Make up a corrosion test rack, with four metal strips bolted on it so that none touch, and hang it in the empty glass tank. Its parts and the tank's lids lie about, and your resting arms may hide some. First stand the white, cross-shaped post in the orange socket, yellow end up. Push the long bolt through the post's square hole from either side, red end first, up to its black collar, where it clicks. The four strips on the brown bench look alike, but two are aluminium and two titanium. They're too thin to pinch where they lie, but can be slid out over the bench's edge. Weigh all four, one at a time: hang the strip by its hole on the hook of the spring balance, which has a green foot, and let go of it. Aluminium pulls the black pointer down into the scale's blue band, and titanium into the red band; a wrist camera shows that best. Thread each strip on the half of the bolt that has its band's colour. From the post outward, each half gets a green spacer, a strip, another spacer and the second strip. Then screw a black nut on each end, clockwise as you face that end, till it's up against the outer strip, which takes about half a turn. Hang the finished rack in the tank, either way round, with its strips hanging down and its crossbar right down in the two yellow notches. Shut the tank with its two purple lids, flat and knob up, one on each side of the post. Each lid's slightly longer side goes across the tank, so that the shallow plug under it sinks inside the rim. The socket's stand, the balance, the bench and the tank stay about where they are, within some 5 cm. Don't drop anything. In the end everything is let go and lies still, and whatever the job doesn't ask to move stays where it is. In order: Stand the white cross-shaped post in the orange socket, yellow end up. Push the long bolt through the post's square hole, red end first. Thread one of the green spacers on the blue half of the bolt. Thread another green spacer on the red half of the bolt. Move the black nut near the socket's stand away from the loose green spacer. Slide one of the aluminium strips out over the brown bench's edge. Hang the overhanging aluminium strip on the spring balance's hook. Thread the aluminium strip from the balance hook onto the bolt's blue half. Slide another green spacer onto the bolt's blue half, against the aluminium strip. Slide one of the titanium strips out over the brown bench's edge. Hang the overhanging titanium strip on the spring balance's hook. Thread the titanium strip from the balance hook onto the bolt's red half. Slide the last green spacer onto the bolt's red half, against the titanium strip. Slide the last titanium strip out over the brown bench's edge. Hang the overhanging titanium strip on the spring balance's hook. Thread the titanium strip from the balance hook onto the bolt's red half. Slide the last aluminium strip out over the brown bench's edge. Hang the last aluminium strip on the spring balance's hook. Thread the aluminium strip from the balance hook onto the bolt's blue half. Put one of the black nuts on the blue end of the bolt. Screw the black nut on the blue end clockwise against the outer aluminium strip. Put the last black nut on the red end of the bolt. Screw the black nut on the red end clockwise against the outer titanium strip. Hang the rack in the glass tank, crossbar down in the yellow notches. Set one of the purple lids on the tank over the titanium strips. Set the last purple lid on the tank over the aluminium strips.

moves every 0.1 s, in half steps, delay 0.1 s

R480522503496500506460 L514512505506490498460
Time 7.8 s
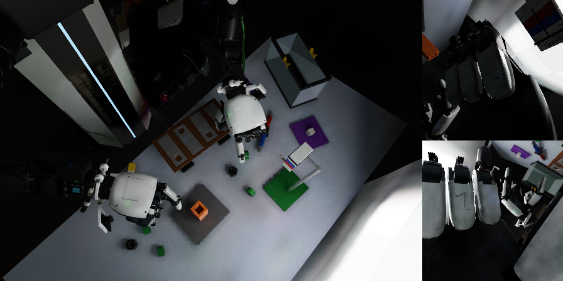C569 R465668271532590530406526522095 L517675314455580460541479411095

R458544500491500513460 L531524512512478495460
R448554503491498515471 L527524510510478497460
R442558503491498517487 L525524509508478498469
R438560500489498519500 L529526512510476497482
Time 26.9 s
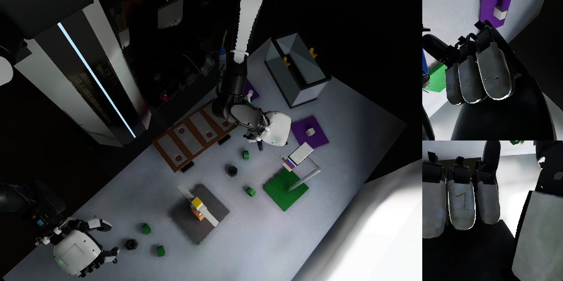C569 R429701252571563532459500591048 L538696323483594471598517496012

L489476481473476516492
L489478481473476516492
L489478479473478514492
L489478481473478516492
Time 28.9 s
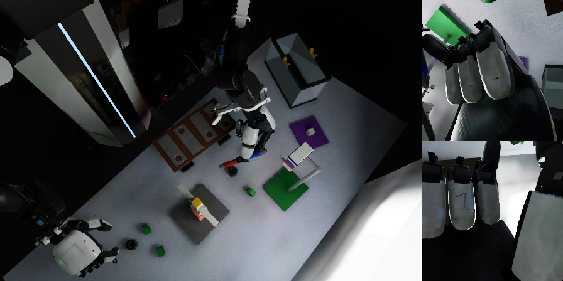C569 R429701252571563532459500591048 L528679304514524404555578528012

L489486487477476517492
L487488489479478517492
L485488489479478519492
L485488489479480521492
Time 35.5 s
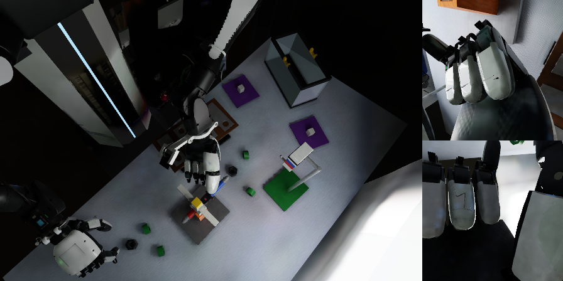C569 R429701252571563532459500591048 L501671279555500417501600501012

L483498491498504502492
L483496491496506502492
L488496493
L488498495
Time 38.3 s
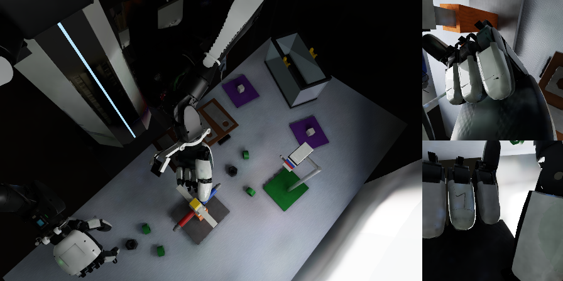C569 R429701252571563532459500591048 L496670274555499416501600500012

L467490486494510504492
L467490486494510504492
L467490486494510504492
L465490486494510504492
L465492486494510504492
L484496495498506502492
L502500502500500500492
L500498500500500500528
L498498500498502500528
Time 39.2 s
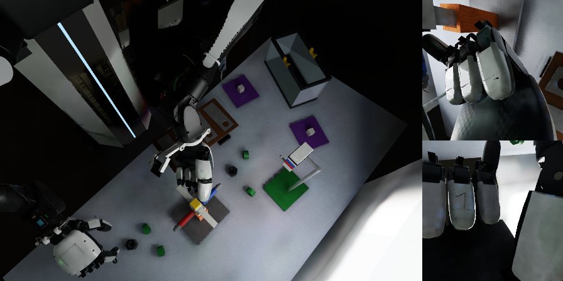C569 R429701252571563532459500591048 L496670274555499416501600500013

L496498500498502500520
L498502502500500500513
L498504502502500500509
L498502502502500500507
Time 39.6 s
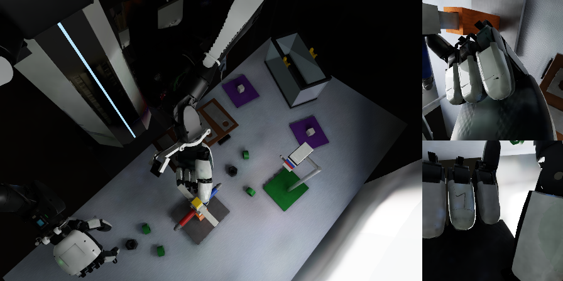C569 R429701252571563532459500591048 L496670273554498416501600498028

L498502502500500500506
L498502502500500500505
L498502500500502502505
L500500530500500500505
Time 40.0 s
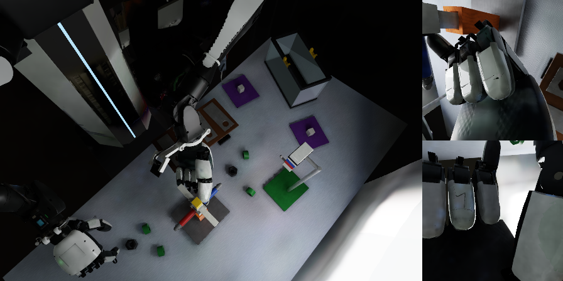C569 R429701252571563532459500591048 L496670273554498416501600498029

L501500560500500500505
L501504556502500500505
L509506546505508490517
L510504541509520477517
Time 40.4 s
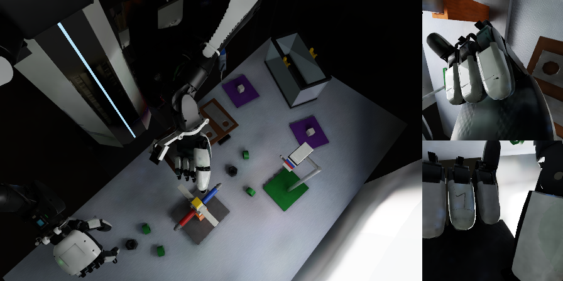C569 R429701252571563532459500591048 L495670282551497414503600499032

L514506533510522473514
L517506521510522471509
L514506507510522471507
L514508505510522473506
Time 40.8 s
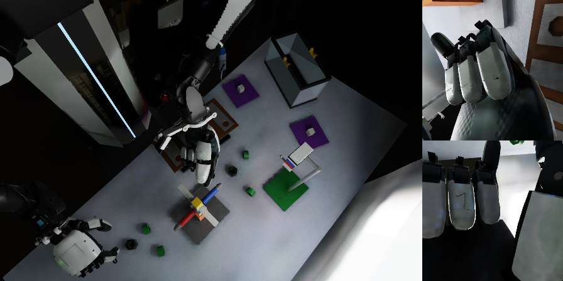C569 R429701252571563532459500591048 L496671286536496407520598503041

L514508501509524473505
L520508499509522473505
L522512499509522473505
L518512497509522473500
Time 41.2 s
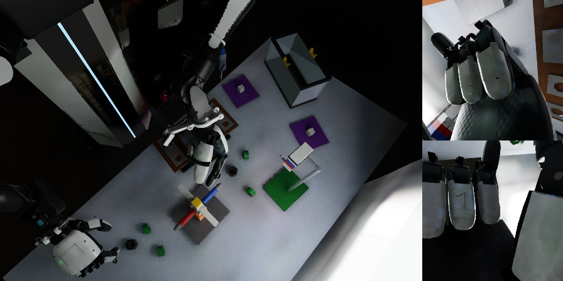C569 R429701252571563532459500591048 L496672286517497401539592504042

L518514497509522473500
L518514497509524473500
L518516497509524473500
L518516497509524473500
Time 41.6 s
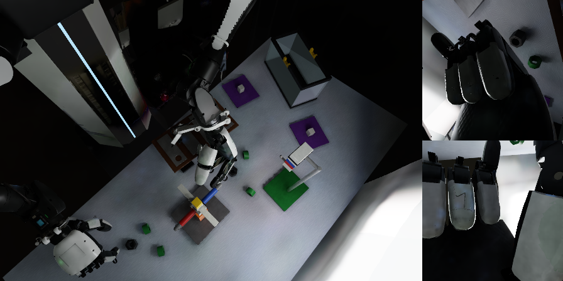C569 R429701252571563532459500591048 L498675285496503400559581500042

L516518497509524473500
L516516497507524476500
L516518497509524475500
L516518495509524475500
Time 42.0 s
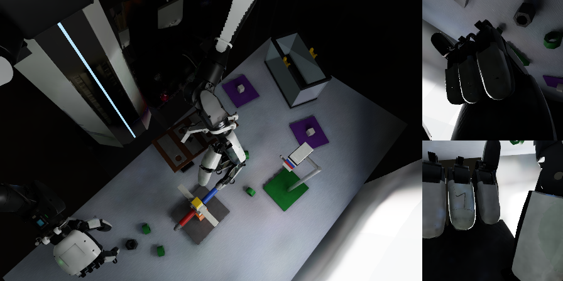C569 R429701252571563532459500591048 L501678285481510402571570493042

L518518493509524473500
L518518495509526473500
L518520495509526475500
L518520495509524475500
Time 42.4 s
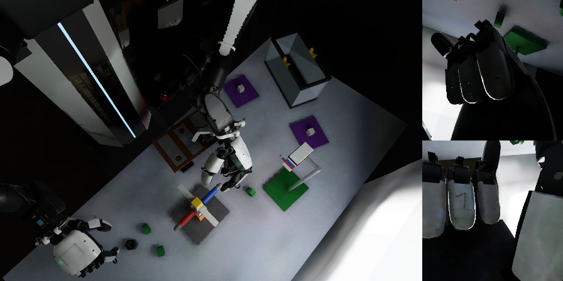C569 R429701252571563532459500591048 L503681284465522409581556483042

L520520495509524473500
L518520495509524473500
L518520495510524473500
L520522495510524473500
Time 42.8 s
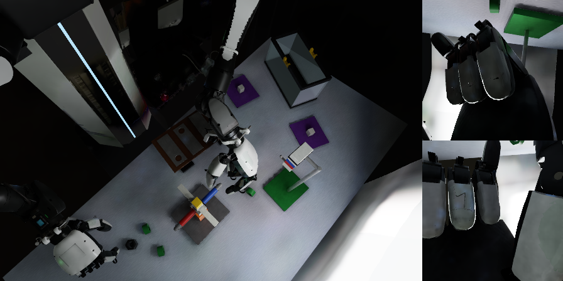C569 R429701252571563532459500591048 L507685284454538419587540469042

L520520493511524475500
L520520495510524473500
L520518493510524473500
L518520495510524473500
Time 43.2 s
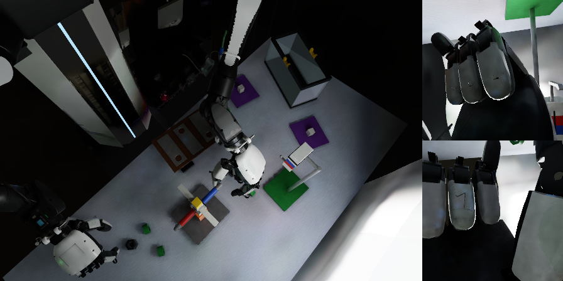C569 R429701252571563532459500591048 L511688283450551430587527458042

L520520495511522475500
L520522497512524473500
L522520497512524473500
L522520497512522473500
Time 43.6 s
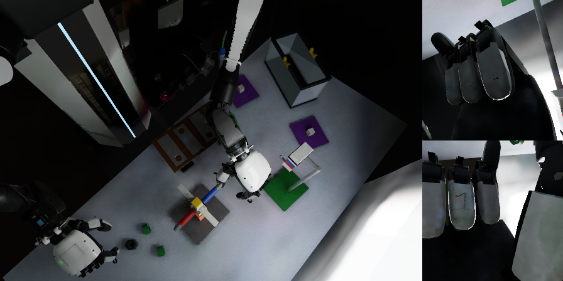C569 R429701252571563532459500591048 L515692283451566444582514445042

L524520497512522473500
L524522497512522473500
L530522496512520473500
L534522498514520471500
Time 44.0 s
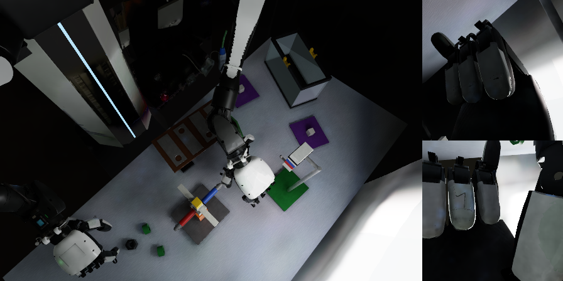C569 R429701252571563532459500591048 L520695282458580458575504434042

L534520502509510483500
L530518504
L530516506502496500500
L528512506
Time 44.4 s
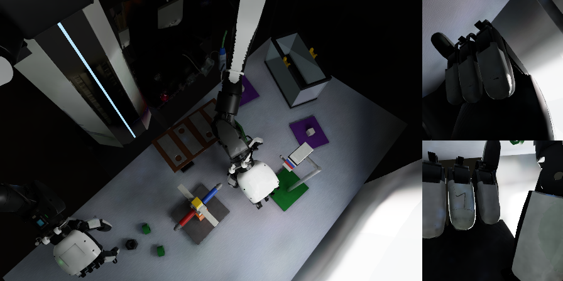C569 R429701252571563532459500591048 L526699283464586464571500429042

L524510505
L518510507
L518508507500498498500
L518508505
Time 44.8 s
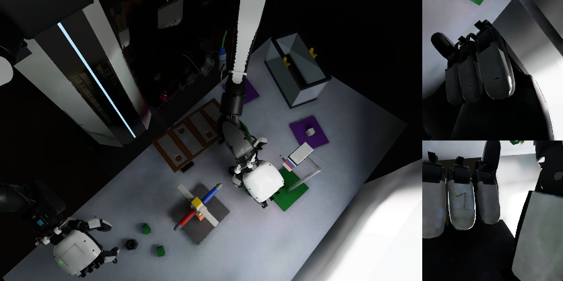C569 R429701252571563532459500591048 L529700283464586464571501430042

L520508505
L516506505
L508504504
L504502504
